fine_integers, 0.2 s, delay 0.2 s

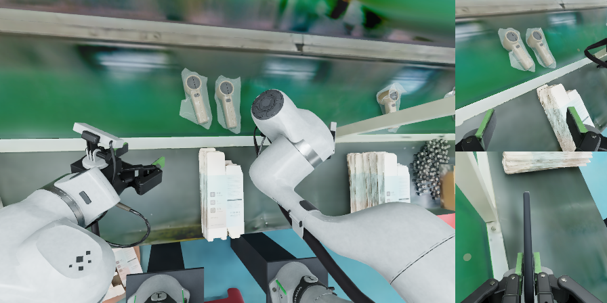R 463 -184 139, -23 -63 -74, -97 16 16, 11. L 446 264 261, 45 -52 -72, -33 -85 41, 85. Camera 431 219 854, 4 -23 -97, 1 -97 23
46306,-18437,13919,16476,-18233,4414,1090,44623,26370,26130,25059,-2828,7408,8497

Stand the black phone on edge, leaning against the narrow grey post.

44799,-24725,13294,17185,-16347,6992,5,44615,26366,26119,25057,-2825,7395,8557
